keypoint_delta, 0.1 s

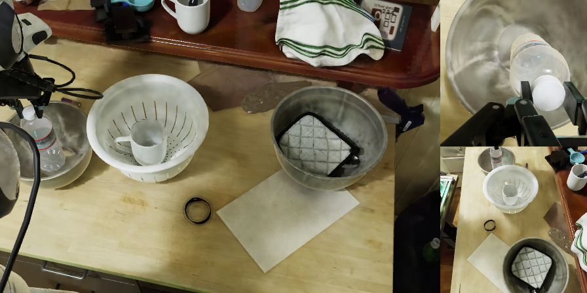R -395 822 626, -3 100 -5, -100 -3 -4, 34. Camera 1025, 0 84 55, 100 0 0

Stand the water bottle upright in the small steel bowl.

R501508495473499502539502505
